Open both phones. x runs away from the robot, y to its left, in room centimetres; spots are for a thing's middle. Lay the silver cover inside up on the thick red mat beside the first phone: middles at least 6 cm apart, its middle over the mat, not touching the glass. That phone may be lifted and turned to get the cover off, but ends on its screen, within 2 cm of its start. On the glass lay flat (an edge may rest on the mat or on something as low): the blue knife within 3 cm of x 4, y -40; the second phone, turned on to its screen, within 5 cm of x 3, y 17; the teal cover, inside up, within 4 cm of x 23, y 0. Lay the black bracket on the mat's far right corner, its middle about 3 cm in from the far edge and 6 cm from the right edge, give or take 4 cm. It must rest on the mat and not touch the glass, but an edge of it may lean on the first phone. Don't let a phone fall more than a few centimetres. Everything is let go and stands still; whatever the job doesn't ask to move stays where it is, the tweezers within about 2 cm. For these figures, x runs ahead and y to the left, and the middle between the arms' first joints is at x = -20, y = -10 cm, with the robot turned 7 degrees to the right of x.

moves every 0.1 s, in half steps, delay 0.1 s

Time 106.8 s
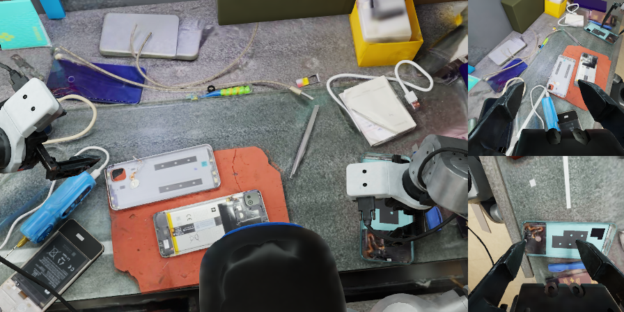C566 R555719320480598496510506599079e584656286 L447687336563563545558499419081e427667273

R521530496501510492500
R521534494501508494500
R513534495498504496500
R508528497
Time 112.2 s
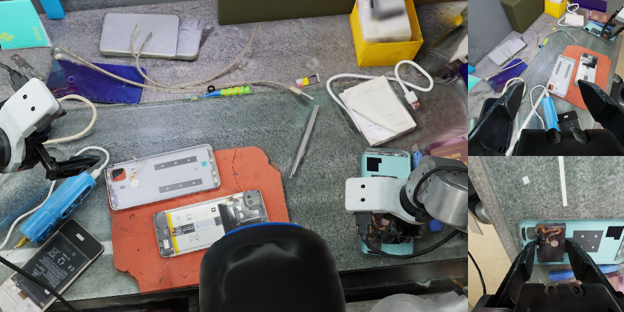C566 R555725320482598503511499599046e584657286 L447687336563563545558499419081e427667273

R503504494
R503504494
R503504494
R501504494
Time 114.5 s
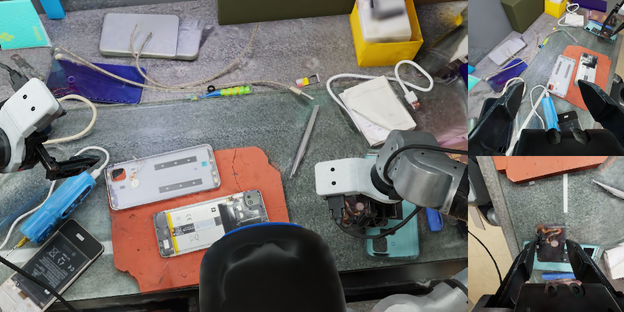C566 R539717325482598497498503600046e576659298 L447687336563563545558499419081e427667273

R390486566504484500490
R390488566504482498490
R390488568504482498490e391512555
R386488568506480501490e385512542
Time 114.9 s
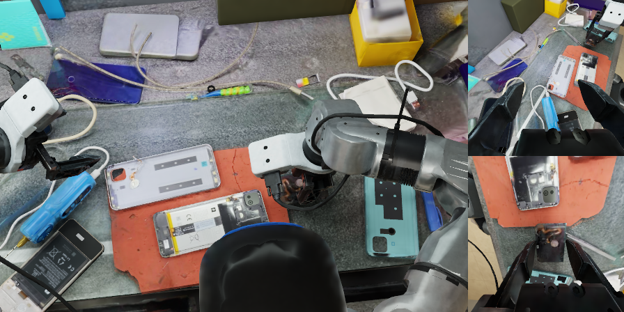C566 R521717333483598494487503599046e561662310 L447687336563563545558499419081e427667273

R404498564508484503490
R421506558508486503490
R457514540506494501490
R481514526506496501490
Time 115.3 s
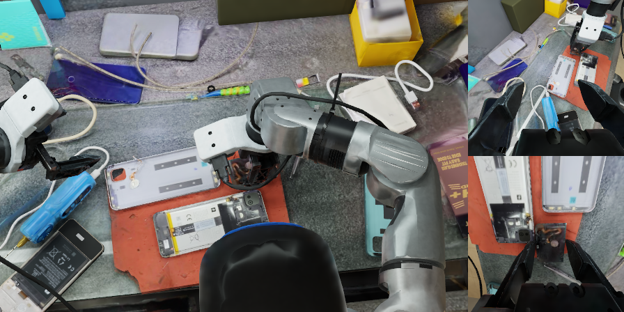C566 R503721342483598492476503597046e544666316 L447687336563563545558499419081e427667273

R498506516506500501490
R497504508
R495498508
R495498508
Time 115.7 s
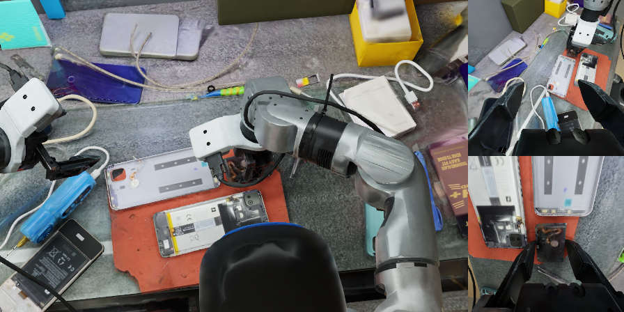C566 R504722343483598493477503597046e542667316 L447687336563563545558499419081e427667273

R495498508506498503514
R495498508506498503514
R495498508506498503512
R495498510508500501500
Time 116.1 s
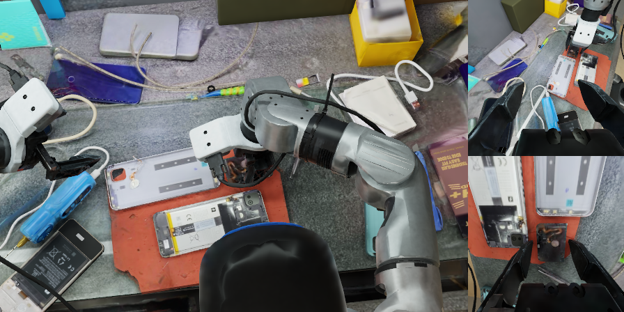C566 R504722343483598492476504597056e542667316 L447687336563563545558499419081e427667273

R495498510506500501500
R495498510506500501500
R495498510506500501500
R495498510506500501500
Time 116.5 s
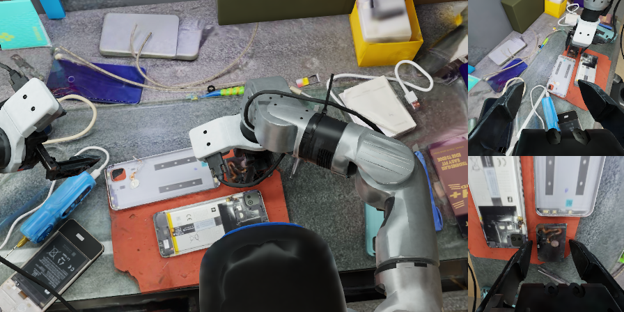C566 R503722343483598492476504597056e542667316 L447687336563563545558499419081e427667273

R495498510506500503500
R495498510506500503500
R495498510506500501500
R495498510506500501500
R495498510506500501500
R495498510508498503500
R497498510508498503500
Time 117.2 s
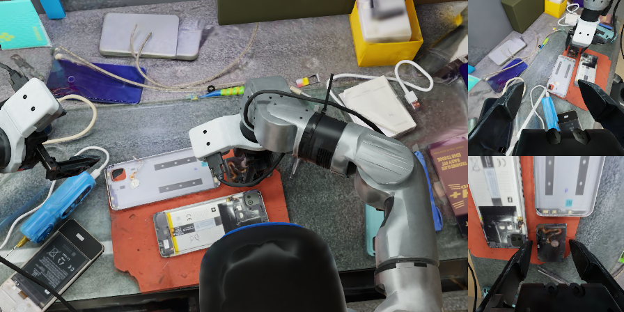C566 R503722343483598492477504597056e542667316 L447687336563563545558499419081e427667273

R495498510508498501500
R495498510506500501500
R495498510
R495498510506500501500
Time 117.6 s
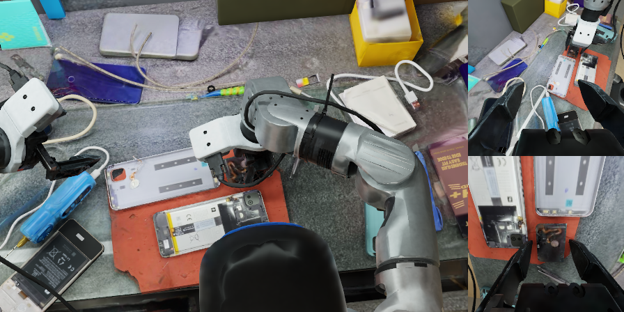C566 R503722343483598492476504597056e542667316 L447687336563563545558499419081e427667273

R495498510506500501500
R495498510506500501500
R495498510506500501500
R497478510506500503500
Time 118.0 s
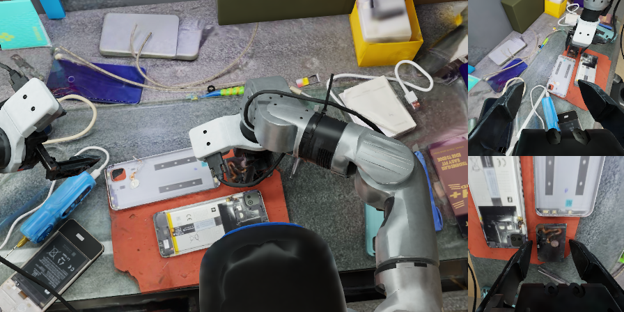C566 R503722343483598492476504597056e542667316 L447687336563563545558499419081e427667273

R497458510508500503500
R518444504509516513500
R534438500510534523500
R555452496512554536494
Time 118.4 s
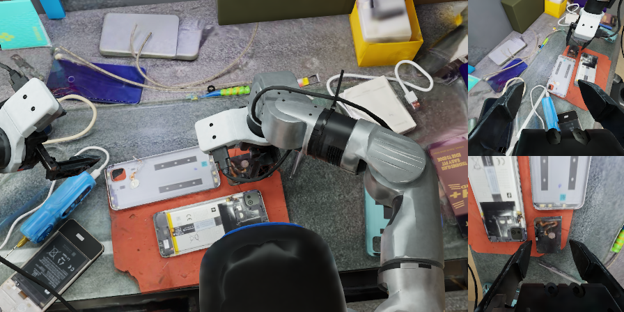C566 R507718344480598497483499599058e547666315 L447687336563563545558499419081e427667273

R559468490513560544494
R563472491517564546489
R561464497521564547492
R560460501523566547491
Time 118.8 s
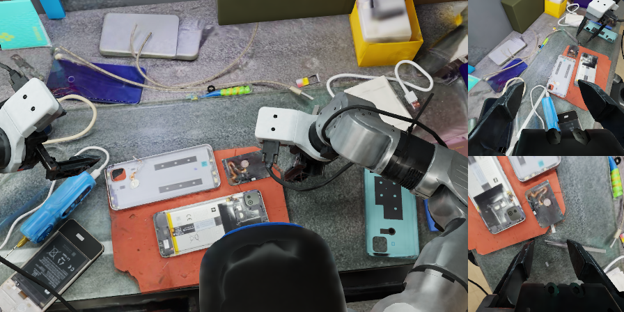C566 R522718342463592513525496597048e567672307 L447687336563563545558499419081e427667273

R564456507525568547495
R560456503528570541500
R558458500529574533500
R552468486525576525500e495580433
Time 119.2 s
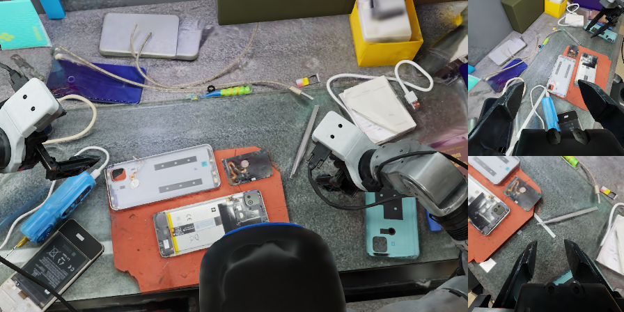C566 R534718339454580540565499576041e578686292 L447687336563563545558499419081e427667273

R553478474523580515500e511548421
R541486458517578508494
R522490450515578510494
R514496449513574507488
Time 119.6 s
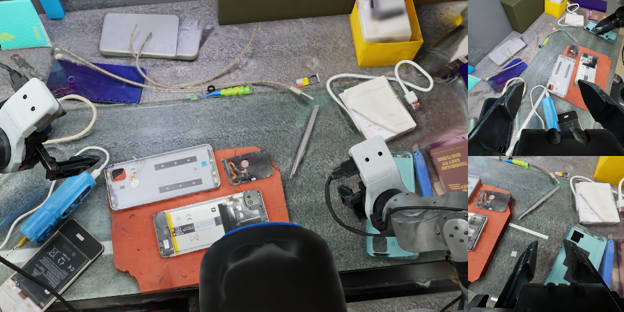C566 R545718331481571568596497529036e578697277 L447687336563563545558499419081e427667273

R512502449511570505491e486530448
R509500459508556503491e488520466
R509500469508544501495
R500498482506522503500
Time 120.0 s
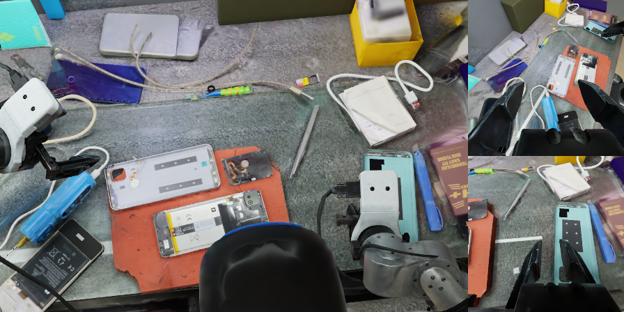C566 R547720323507568573600498492023e577701268 L447687336563563545558499419081e427667273

R499498492504508500500
R498494498
R496496498
R494496497
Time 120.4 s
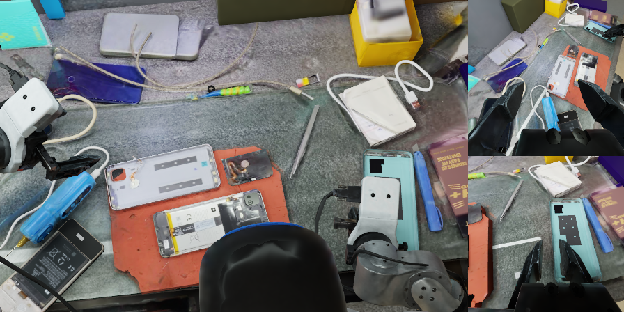C566 R547720323510567573599498488023e575703267 L447687336563563545558499419081e427667273

R494496497
R494496497
R494496497
R494496497
R494496497
R494496497
R494496497
R494496497
R494496497
R503514494500494502500
R509530489500490502500
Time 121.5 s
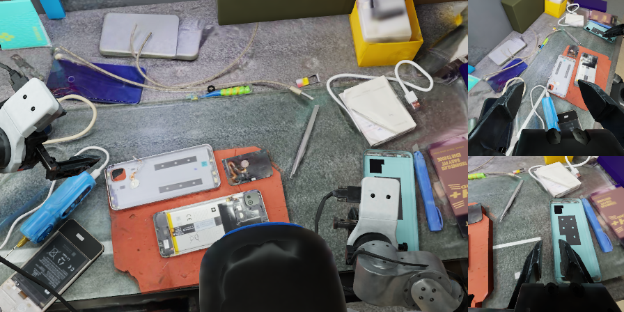C566 R547720322510567573599498488023e575703266 L447687336563563545558499419081e427667273

R513534493502494500500
R506526503
R499514506
R498506502
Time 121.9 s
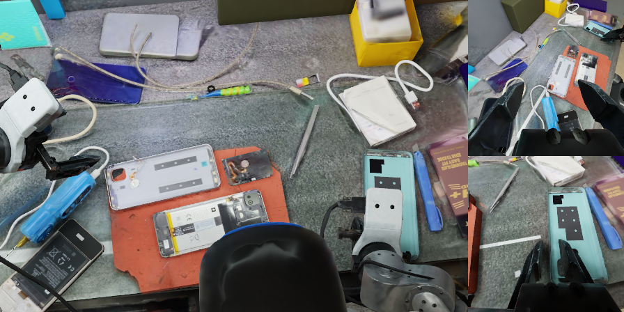C566 R549726322508566574599499490023e575703259 L447687336563563545558499419081e427667273

R494506495498496498477
R495506493496496500477
R493506493496496500490
R495506493
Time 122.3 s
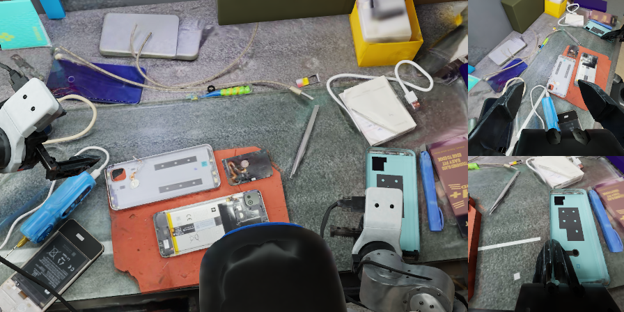C566 R549726322508566575599499490001e574703259 L447687336563563545559499419081e427667273

R495506493
R495506493
R495506493
R495506493
R495506493
R495504493
R496504496
R496504496
R496504496
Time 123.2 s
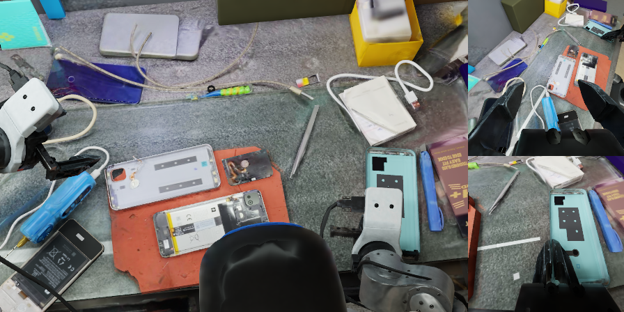C566 R549726322509566575599498490001e575703259 L447687336563563545559499419081e427667273

R496502496
R496502498
R496502498
R496504496
R496504496
R496504496
R496502498
R496502498
R496486498
R496470496
R492448499
R489430507
R459432526501496506500
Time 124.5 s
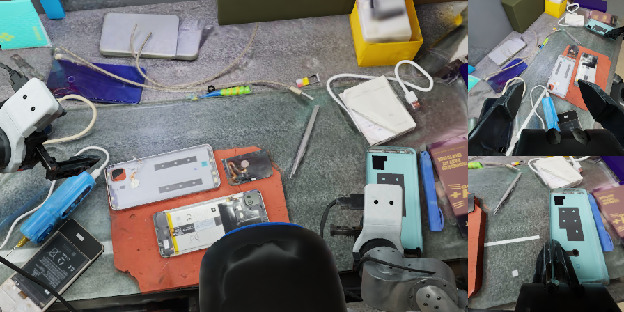C566 R549719322509567574600496492001e578697269 L447687336563563545559499419081e427667273

R431442539501492506500
R419464525497474506500
R417492503489460511500
R425502490487444507500e504386535
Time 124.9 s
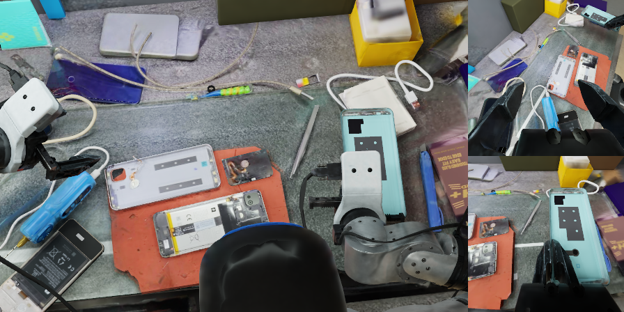C566 R536711328495566575600497509001e583679287 L447687336563563545559499419081e427667273

R434490495496442504500e502378522
R435500485491440505500
R432504480489436505500
R437494489496436502500
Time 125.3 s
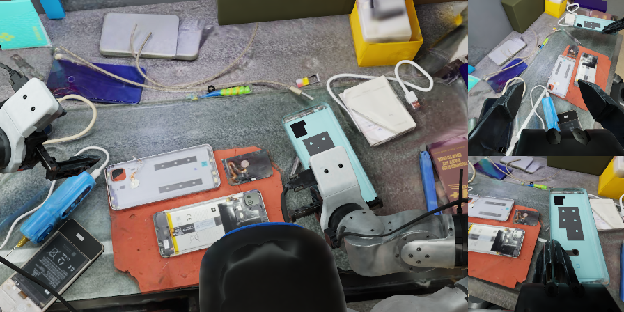C566 R525709327468567567590499544001e582663292 L447687336563563545559499419081e427667273

R438486495500436502500
R438482497502438502500
R435474503506436503500
R435470507508436505500
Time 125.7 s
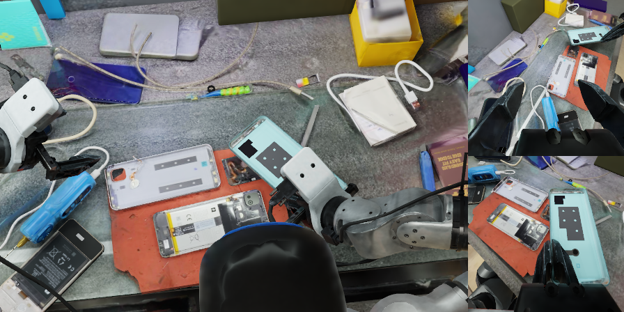C566 R515709325447569548569503572001e581660294 L447687336563563545559499419081e427667273

R437470507510436505500
R439470509510438505500 L525508475497514506462e498484486
R437468509511438505500 L550514449493528511462e497480475
R438466511510438505500 L581524424491544513462
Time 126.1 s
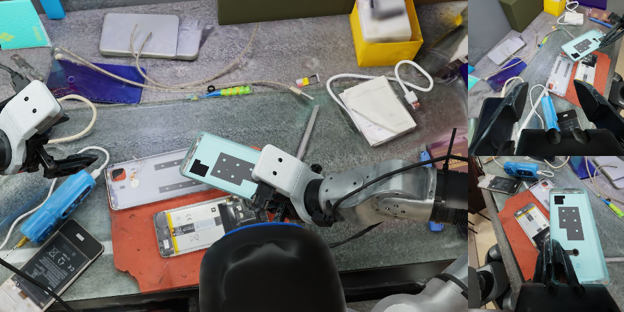C566 R503708323430568519531505595001e575662301 L449687332563566541554500416049e427666271

R436466511510438505500 L597530418491552513481
R442466512510442505500e449514541 L588532429495546510489
R446468512509446507500e448514537 L576530446497538506500
R456464515511458509500 L554526466498524502494
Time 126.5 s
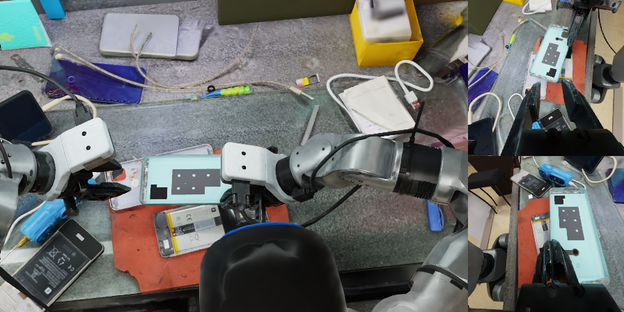C566 R492707321427567490493507600001e566664308 L464692321567572520529500404028e426664268

R464464518511468507500 L541522476500518500500
R476468515511482507500 L524514486498510498500
R484472514509492507500 L513508493
R489472513509498509500 L506502499
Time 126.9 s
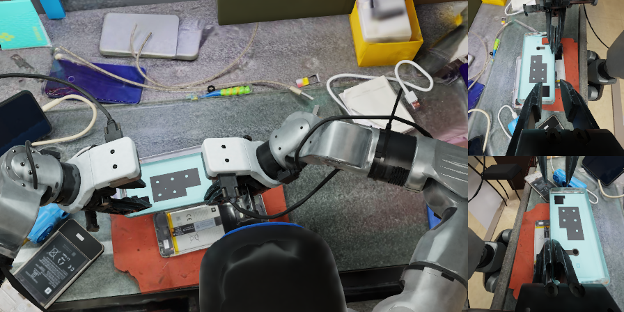C566 R489706322428567481480506598001e562665311 L468695318568572515522500402024e426665268

R489472511509498509500 L504502498
R489472509509498509500 L504502500
R489472509507498507500 L504502500
R489472509507500507500
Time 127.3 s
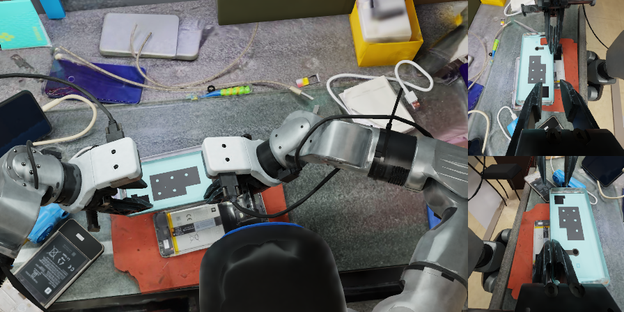C566 R489706323428567482480505598001e562665311 L469695318568572515522500402024e426665268

R489472509507500507500
R489472509507500507500
R489472511507500507500
R489470511509498509500
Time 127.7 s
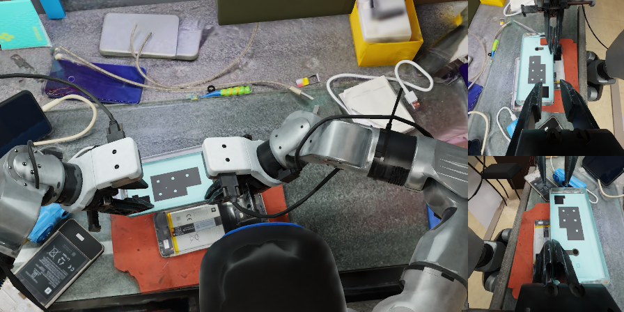C566 R489706323429567482480506598001e562665311 L469695318568572515522499402024e426665268

R489470511509498509500
R489470511509498509500
R489472511507500507500
R489472511507500507500
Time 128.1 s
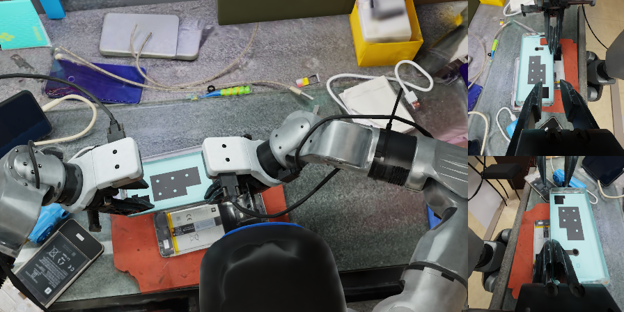C566 R489706323428567482480505598001e562665311 L469695318568572514522499402024e426665268

R489472509507500507500 L504510498
R489470511509498509500 L509520495498500498500
R489470511509498509500 L515534492
R487470511509498509500 L519540490496502496500
R489472511507500507500 L515536492
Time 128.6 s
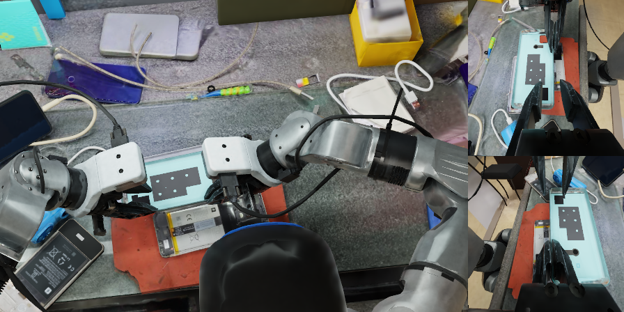C566 R489706322428567481480505598001e562665311 L470699318569571514523498403024e426666268

R489472511507500507500 L509530495
R489472509507500507500 L504522496
R489472509509498509500 L502518498
R489472509509498509500 L500510498
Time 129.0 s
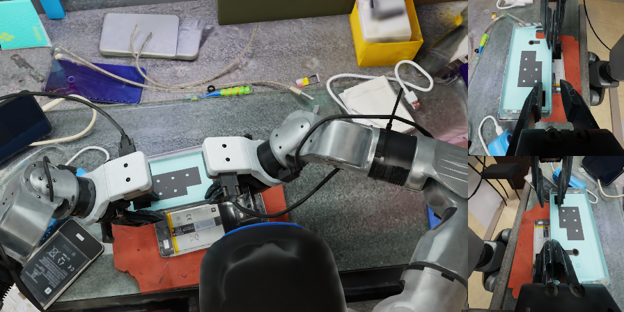C566 R489706323428567482480506598001e562665311 L472704317570570513522496403024e426668268

R489470511509500509500 L500506498
R489470511507500507500 L498504498500500500476
R489470509507500507500 L498504498500500500476
R489472511507498507500 L498504496500502500489
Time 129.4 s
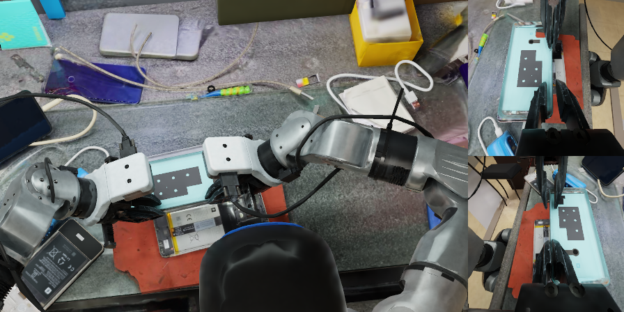C566 R489706323428568482481505598001e562665311 L472704317571569513522497402001e426668268

R487470509509498509500 L498504498
R487470509509498509500 L498504498
R485468508509498509500
R487468511507498509500
R487468509507498509500
R487470509509498509500
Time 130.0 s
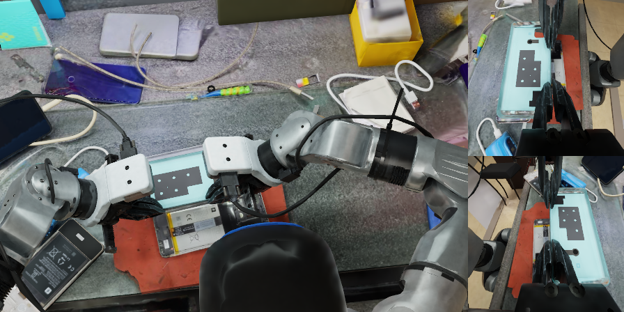C566 R489706323429568482480506598001e562665311 L472704317571569513521497402001e426668268

R485468508509498509500
R487468509509498509500
R487468511509498509500
R487468511509498509500
R487468511509498509500
R485468508509498509500
R485468508507498509500
R487470507507498509500
R487470507507498509500
R487470509507498509500
R487470509509498509522
R487470507509498509522
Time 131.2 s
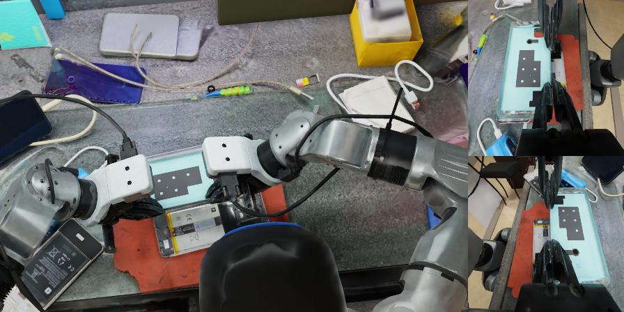C566 R489706323428567482480505598007e561665311 L472705317570570513522497402001e426668268

R489474507507500507515 L502496500
R493480507506500505500 L504494500
R493480507506500505500 L504494500
R493480507505500507500 L504494500
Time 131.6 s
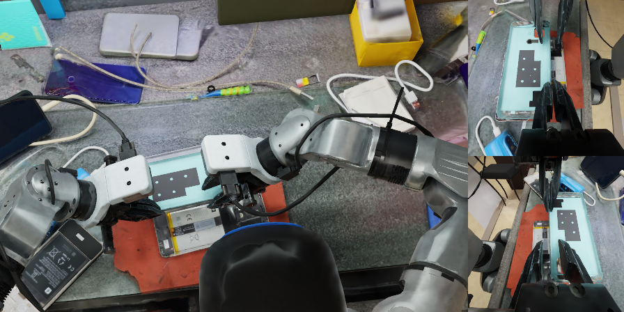C566 R489705323428567482480504598022e561665311 L471705317570571513522497403001e426668268

R493480507505500507500 L504494500
R493480507505500507500 L504494500
R493482507504500504500 L504496500
R505470509504500504500 L502496500
R519458512506500505500
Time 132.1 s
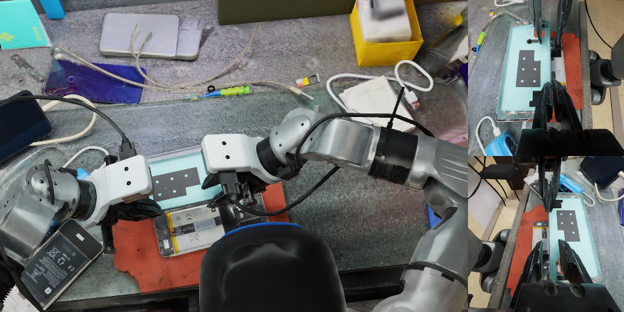C566 R489705323428567482479504598022e563664310 L472705317570570513522497402001e426668268

R536446518506500505500
R544442519503498506500
R557446530503498506511 L492504535500496502499
R566450541505498507511 L480510568502492502499
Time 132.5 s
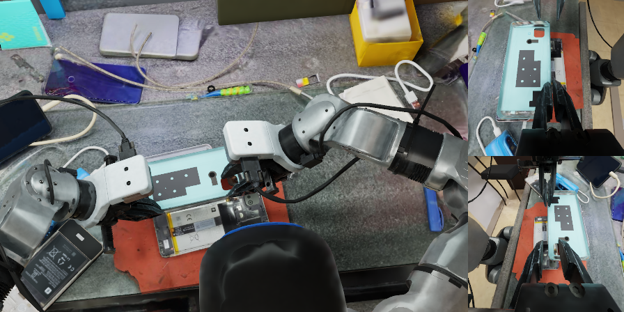C566 R498698326427566482480505598026e567661307 L472704318571569513521497402001e427670271

R573456552508500505528 L462522609499486506499
R575462552506498505523 L448530623497482508499
R573466552506498505532 L445538631497482510499
R571468550506500505521 L442546626497482510499
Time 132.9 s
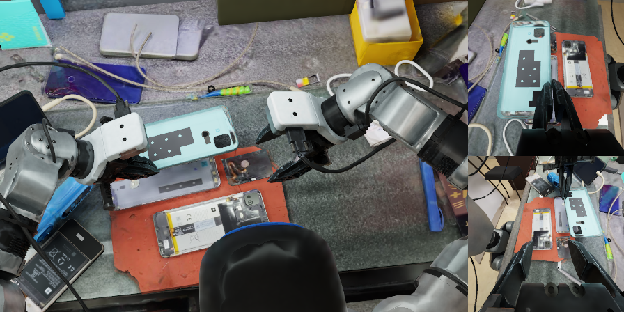C566 R511694334427565481479504598062e571659304 L468707338570569519528498404001e432676283

R556472540506500503520 L457558584497488510499
R543476533506500503510 L467566541497492508499
R522480521506500503505 L481554510499498506499
R509484511506500503500 L498540504
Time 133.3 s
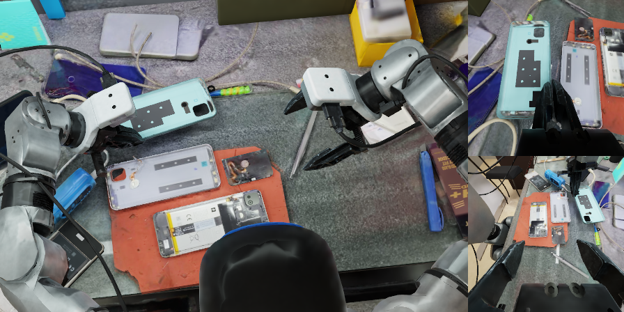C566 R520692339427566482479504598082e572659304 L462717349566572522534498406001e439680293

R499486506506500503500 L500522502
R499486506506500503500 L504510500
R499486506506500503500 L504504500
R499486506506500505500 L506502501
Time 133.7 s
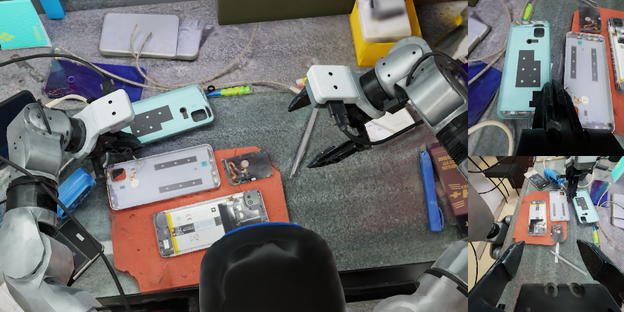C566 R520692339427566482479503598082e572660304 L461720349566572522534498406001e440682294

R497486506506500505500 L504500500
R498486504 L504502500
R497484506 L504502500
R498484504 L506500501
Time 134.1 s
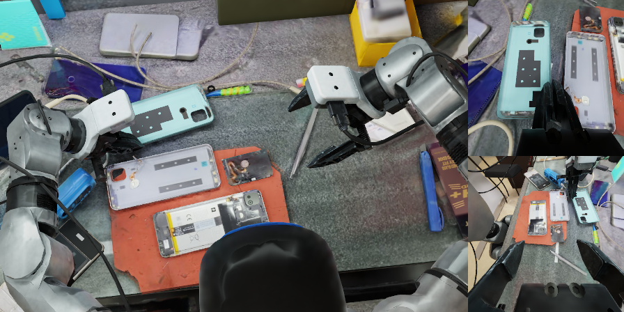C566 R520692339427566482479503598082e572660304 L461720349566572522534498406001e440682294

R498484504 L506500499
R498484504 L506500499
R497484506 L506500499
R497484506 L504500500
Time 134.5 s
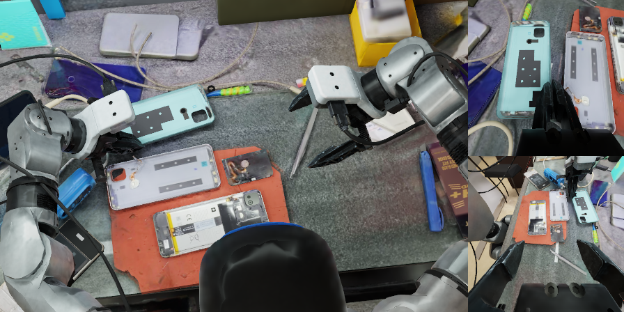C566 R520692339427566482479503598082e572660304 L461720349566572522534498406001e440682294

R496484504 L504500500
R496486504 L498512500
R496484504 L492522499498502502499
R497484506 L484524496
R497484506 L481520494
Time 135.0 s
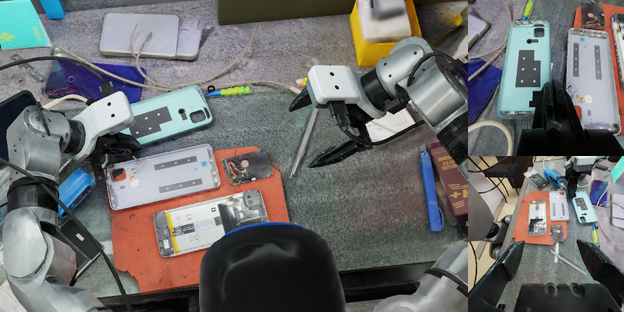C566 R520692339427566482479503598082e572660304 L460722349566572523534498406001e441682294

R496484504 L485510494
R496484504 L496506496
R496486504 L502504498498502502514
R497484506 L502502498498502502510
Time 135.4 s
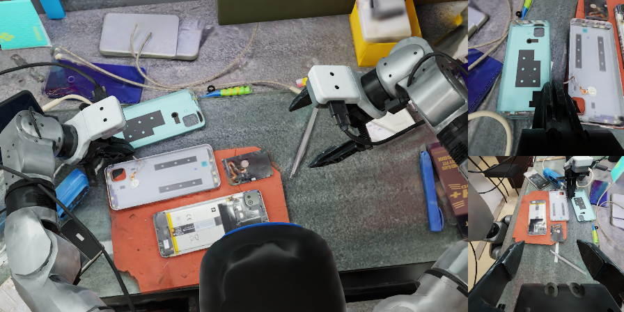C566 R520692339427566482479503598082e572660304 L458723349566572523534498406002e442683295

R498484504 L504502498498502502507
R496484504 L504500498
R496484504 L506500499
R495484506 L504500498
